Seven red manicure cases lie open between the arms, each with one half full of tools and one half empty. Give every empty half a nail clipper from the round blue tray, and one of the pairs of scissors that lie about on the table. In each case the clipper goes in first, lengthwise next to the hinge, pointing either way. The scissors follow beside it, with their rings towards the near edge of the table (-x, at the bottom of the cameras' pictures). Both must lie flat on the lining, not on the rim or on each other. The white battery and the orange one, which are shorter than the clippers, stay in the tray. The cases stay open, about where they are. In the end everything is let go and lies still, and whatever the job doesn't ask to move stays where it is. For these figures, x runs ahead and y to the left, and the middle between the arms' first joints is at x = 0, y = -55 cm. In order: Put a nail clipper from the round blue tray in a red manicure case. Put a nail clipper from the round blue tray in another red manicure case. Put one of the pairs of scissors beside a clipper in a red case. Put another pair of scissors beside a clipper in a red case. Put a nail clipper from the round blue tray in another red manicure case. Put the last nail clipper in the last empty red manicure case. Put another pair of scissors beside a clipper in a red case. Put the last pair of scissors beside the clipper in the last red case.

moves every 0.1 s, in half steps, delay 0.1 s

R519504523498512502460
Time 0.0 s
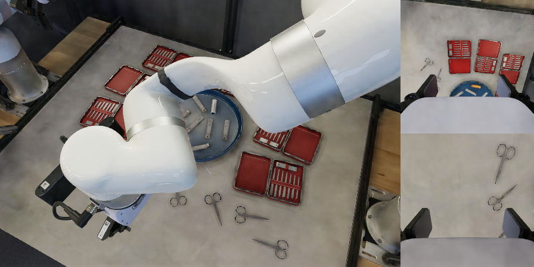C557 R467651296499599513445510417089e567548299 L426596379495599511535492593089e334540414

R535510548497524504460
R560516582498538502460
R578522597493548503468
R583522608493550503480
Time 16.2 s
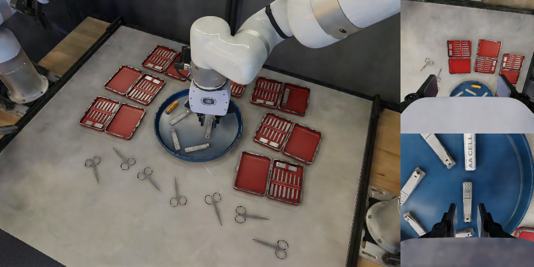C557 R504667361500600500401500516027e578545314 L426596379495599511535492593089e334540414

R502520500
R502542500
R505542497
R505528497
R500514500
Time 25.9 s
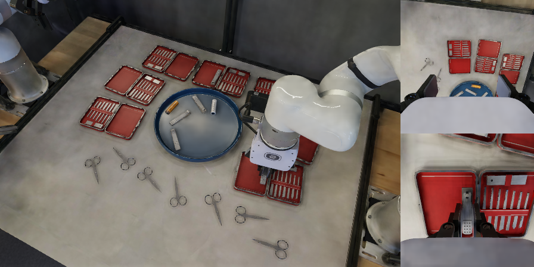C557 R539671326500600500404500529013e604534294 L426596379495599511535492593089e334540414

hold
R498510500
R498520500
R502518498
R504510499
R502504500500500500514
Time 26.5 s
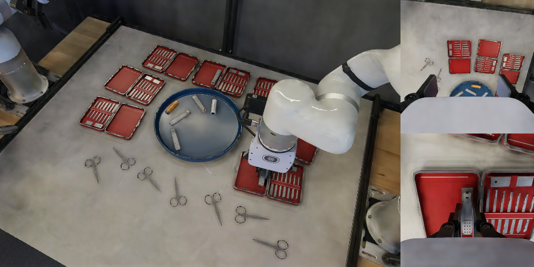C557 R538674326500600500404500529012e602535296 L426596379495599511535492593089e334540414

R502504500500500500507
hold
hold
hold
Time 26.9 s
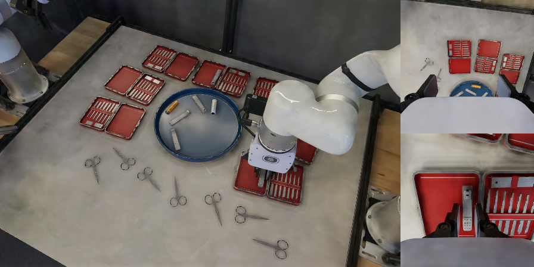C557 R538675326500600500404500529019e603535295 L426596379495599511535492593089e334540414

hold
R502480500
R502458500
R464452497502494502505
R432458492502486502505
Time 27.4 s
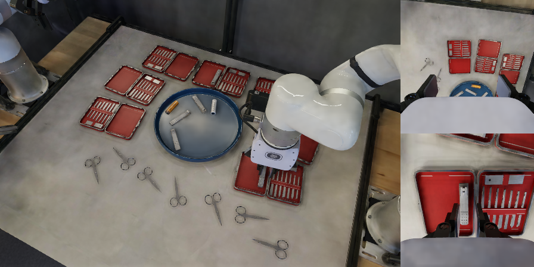C557 R537668325501600500404501528020e604535294 L426596379495599511535492593089e334540414

R395476488502476502500
R371492484500470502500
R364500479500470500500
R361498483500470502500
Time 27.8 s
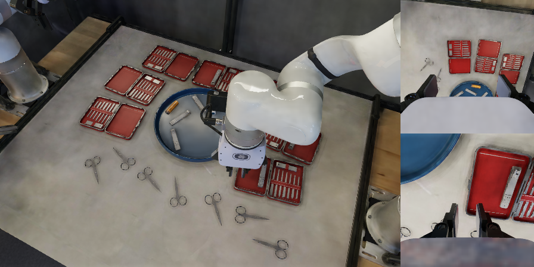C557 R513666322501600500400501508023e592537299 L426596379495599511535492593089e334540414

R359508480500470502500
R361520481500472502500
R394524482500478502500
R423522490500484502500
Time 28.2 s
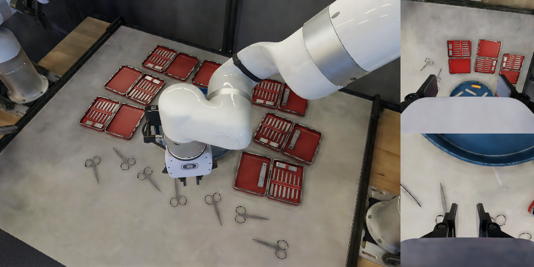C557 R487670318500600500401500487023e575545306 L426596379495599511535492593089e334540414

R460512496500492502500
R488504500
hold
hold
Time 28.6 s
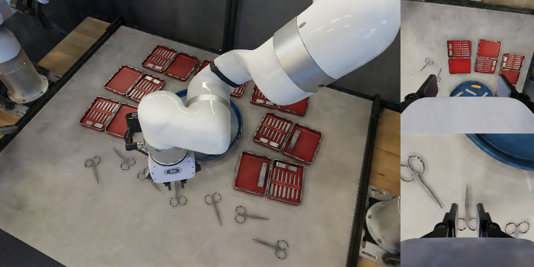C557 R482672318500600500401500484023e569548308 L426596379495599511535492593089e334540414

hold
R500514500
R500528498
R502532498
R502526498
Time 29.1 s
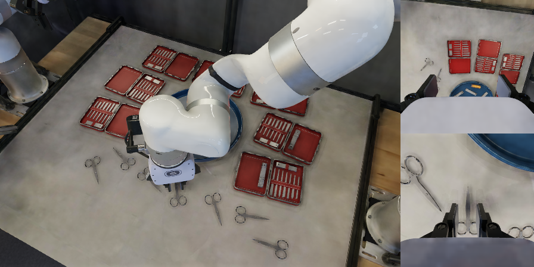C557 R482676318499600500401499484023e568549308 L426596379495599511535492593089e334540414

R500514500
R500508500
R500504500
R500504500
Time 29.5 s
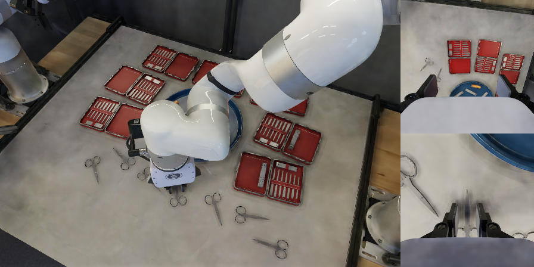C557 R482678318499600500401499484023e566550308 L426596379495599511535492593089e334540414

hold
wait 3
R502502498500500498476
R502502500500500498476
R500502500500500500487
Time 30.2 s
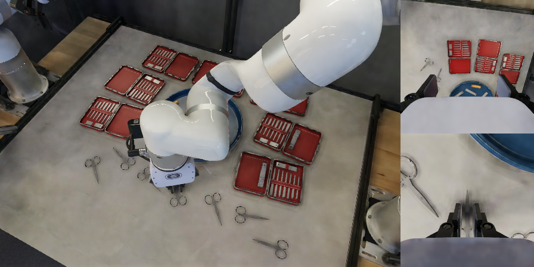C557 R483678318500600500401500484005e566550308 L426596379495599511535492593089e334540414

R500498500
R502496500
hold
hold
